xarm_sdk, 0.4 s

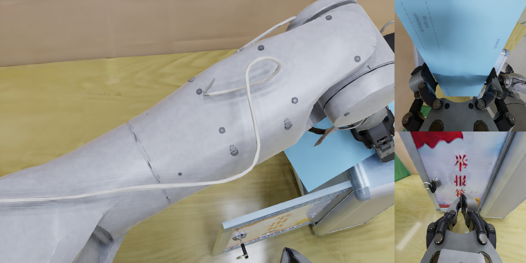R 305 -132 124, 96 27 0, 27 -96 0, 0. L 453 -216 294, 13 -33 -94, -91 -42 2, 117. Camera 190 2 1023, 32 -1 -95, -3 -100 0
right.set_servo_cartesian([304.6, -131.8, 124.3, -53.6, -89.7, -110.8])
right.set_gripper_position(0)
left.set_servo_cartesian([452.9, -216.0, 293.7, 179.0, -20.6, -64.6])
left.set_gripper_position(828)

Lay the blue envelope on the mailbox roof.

right.set_servo_cartesian([304.4, -131.8, 124.1, -48.7, -89.7, -115.7])
left.set_servo_cartesian([456.1, -215.6, 291.3, 180.0, -20.0, -64.5])
left.set_gripper_position(850)
